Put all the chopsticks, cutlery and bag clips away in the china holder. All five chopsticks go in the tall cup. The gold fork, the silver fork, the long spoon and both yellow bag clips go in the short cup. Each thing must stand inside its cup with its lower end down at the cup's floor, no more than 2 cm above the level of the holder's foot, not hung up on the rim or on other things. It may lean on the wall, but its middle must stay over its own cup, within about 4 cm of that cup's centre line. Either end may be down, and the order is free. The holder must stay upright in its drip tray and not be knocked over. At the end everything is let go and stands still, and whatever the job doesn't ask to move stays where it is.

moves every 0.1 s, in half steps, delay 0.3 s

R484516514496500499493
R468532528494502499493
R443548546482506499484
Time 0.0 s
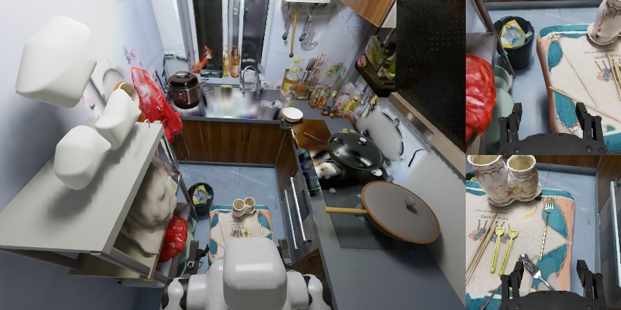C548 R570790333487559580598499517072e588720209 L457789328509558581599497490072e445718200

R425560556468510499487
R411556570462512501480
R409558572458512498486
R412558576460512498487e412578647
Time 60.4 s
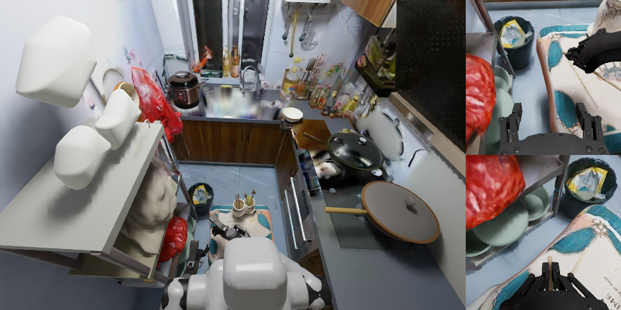C548 R475800361447571547562495578004e579747290 L457789328509558581599497490072e445718200

R558386563537514536496
R559390567537516536496
R562394572537516536496
R564400574535514535496
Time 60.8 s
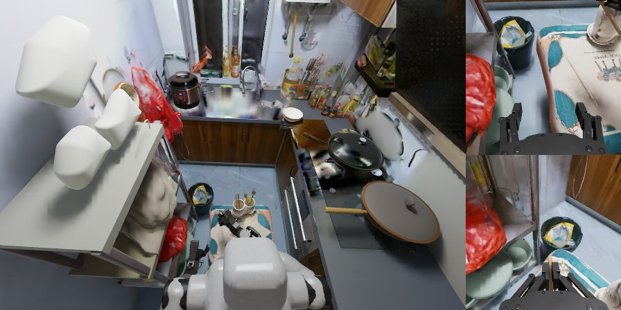C548 R486772375437533570573493568004e593746283 L457789328509558581599497490072e445718200

R567412580534514533496
R568418587532514531496
R564436586523512522496
R560454585516508514496e477498531
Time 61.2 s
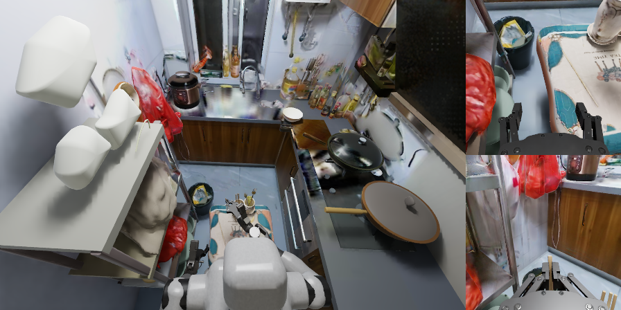C548 R497752388440500580580496560004e596745281 L457789328509558581599497490072e445718200

R545478567509504509496e480498525
R533498553
R514504526
R505498509
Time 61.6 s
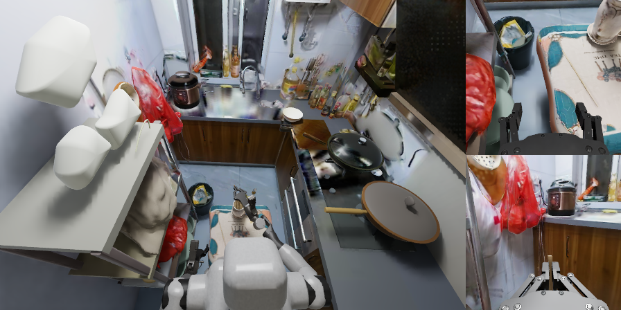C548 R511740406447478582584500554004e593745287 L457789328509558581599497490072e445718200

R498496500
R498496500
R498496500
R498496500
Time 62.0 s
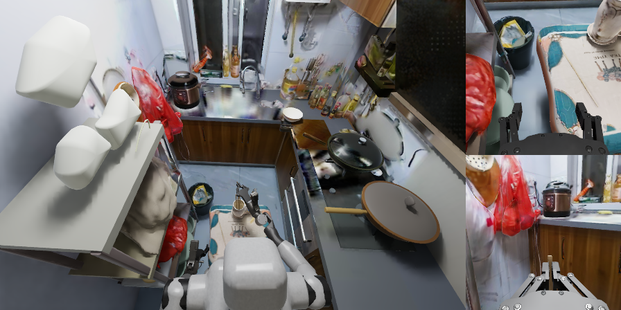C548 R512741409448478582584500554004e592745289 L457789328509558581599497490072e445718200

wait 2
R502526498
R504554499
R505586497
R505600495
R505606497
R505604497
R504586499
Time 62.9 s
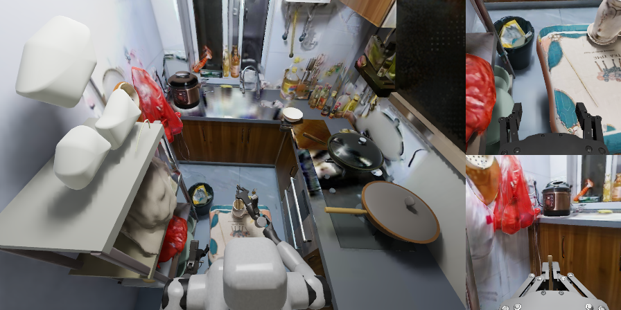C548 R514754409448476582584500554004e588746290 L457789328509558581599497490072e445718200

R504572501
R502552500
R500542500
R500532500
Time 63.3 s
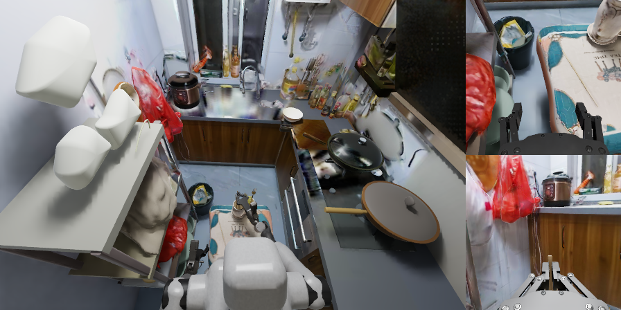C548 R515771408448477582584500554004e580746293 L457789328509558581599497490072e445718200

R500530500
R502518500500500500514
R502508502500500500514
R502502502500500500511
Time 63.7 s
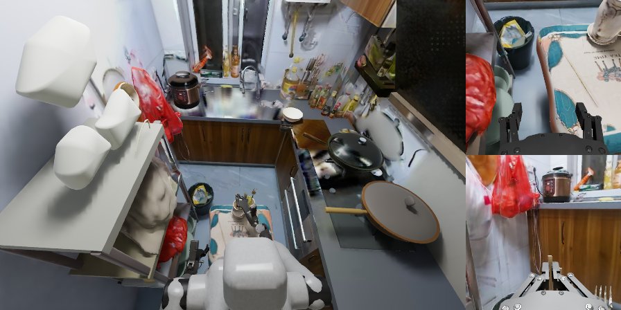C548 R515778408448477582584500554004e575745296 L457789328509558581599497490072e445718200

hold
hold
hold
R519496479498500498500 L509514522498498500492
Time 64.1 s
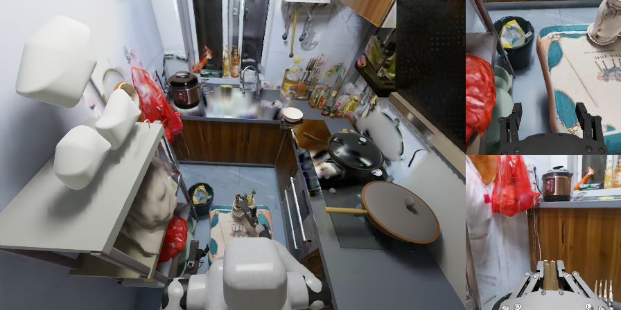C548 R515779408447477582584500554017e574745297 L457789328509558581599497490072e445718201

R539494457 L518526543496498499492
R572496434485500490500 L534538572486490498481
R589494426472500484500 L542548589476482499485
R608484423467498477500 L553544607472480496477
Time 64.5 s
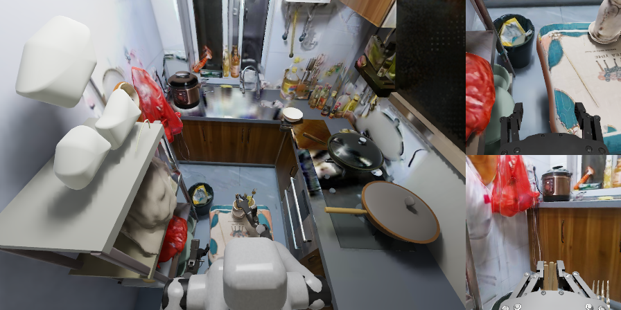C548 R519778405448478582584500553017e583745291 L459792331509560580600497491066e448724206

R610482427463498475500 L555546611468478495484e571600652
R612482435461498474500 L556546615468476495476e577578669
R612484439461498474500e611406445 L556548615468478495483
R611486443463498475500e593400457 L555548609468478495489
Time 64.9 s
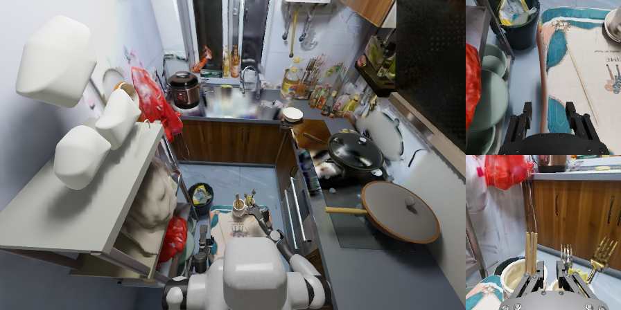C548 R541779391447509584585500553017e610739273 L467805348498578563600496508038e460742227

R609488445463498475500 L548550604466476495500
R598490453471500480500 L531546591476484499500
R583490459480498485500 L520538584484490502500
R562498464489498490500 L512536556490494501500
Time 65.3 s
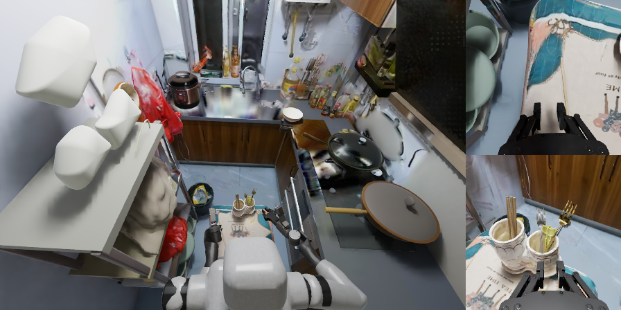C548 R565777379451543576585501553017e631719264 L478817368492591540596497527021e472750260

R546498474497500493500 L504526545
R521502483 L501516518e478494529
R507502493 L497504506e480500513
L495500503
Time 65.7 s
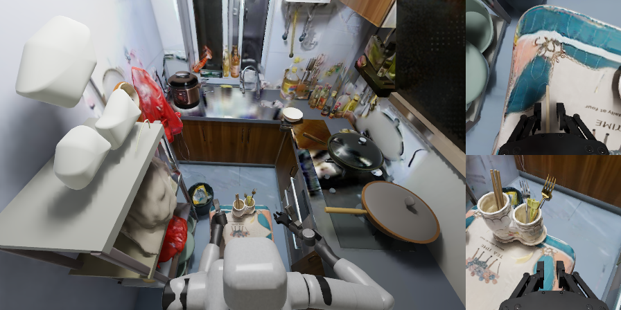C548 R578776373454552572584500554017e639703263 L481825381490594533595499532021e471748281

hold
hold
hold
hold
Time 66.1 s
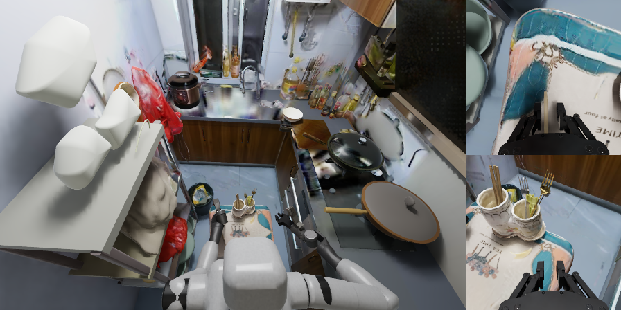C548 R579776372455553572584500554017e640700262 L481825381490594533595499532021e468748283

hold
L496522497
L495544495
L493542493
L496530497e473498516
L498518502500500500487e469498516
L492512501499500504487
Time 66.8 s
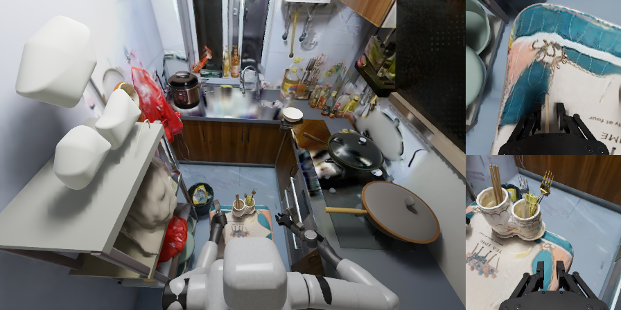C548 R579776372455553572584499554017e640700262 L480831381490594533595499532021e467748284

L498506498500500502485
L502502498498500500492
hold
hold
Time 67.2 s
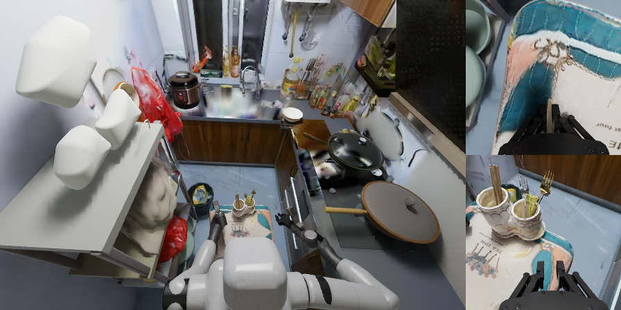C548 R579776372455553572584499554017e640700262 L480834381489594533595500532004e464748286

hold
L502476498
L502450498502502500496
L507408505516504500496e471514461
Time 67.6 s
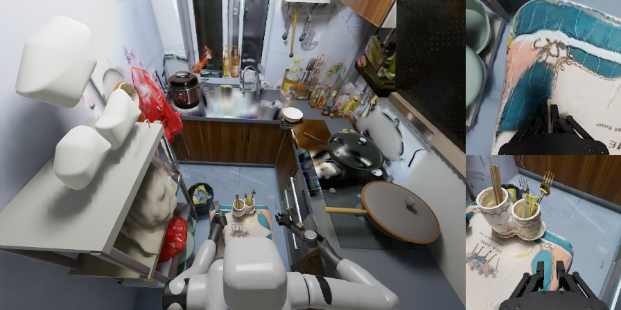C548 R579776372455553572584499554017e640700262 L480834381489594532595500532004e463748286

L510382503524508499496e459518450
L513374508540514504496
L521378509550516503496
L528386504552520501496
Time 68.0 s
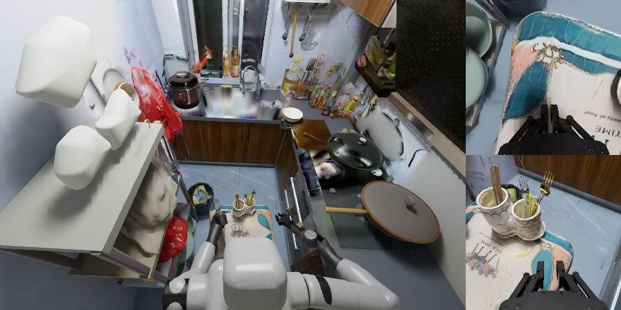C548 R579776372455553572584499554017e640700262 L481817382490591540596498529004e459750280

L529388506552520501496e430498452
L535390507552520503496
L541390510552520503496
L547392513552520503496
